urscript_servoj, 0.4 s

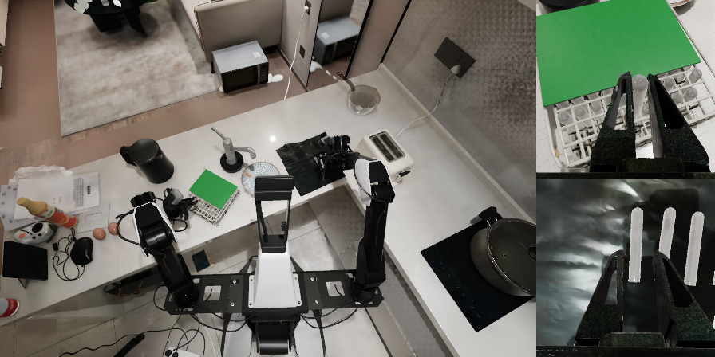R joints 9 109 -82 6 6 -14, 501 -240 67, 53 23 -82, 39 -92 0, 20. L joints 33 77 -25 -11 -74 58, 282 301 137, 58 -70 -42, -77 -64 0, 10. Camera -96 26 1042, 46 -1 -89, -2 -100 0
servoj([0.1535, 1.8963, -1.4299, 0.0984, 0.1087, -0.2456]) # right
rq_move(205) # right
servoj([0.5751, 1.3463, -0.4401, -0.1974, -1.2860, 1.0036]) # left
rq_move(229) # left

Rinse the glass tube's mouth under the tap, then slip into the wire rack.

rq_move(199) # right
servoj([0.5703, 1.3714, -0.4243, -0.2366, -1.2881, 1.0155]) # left
rq_move(255) # left
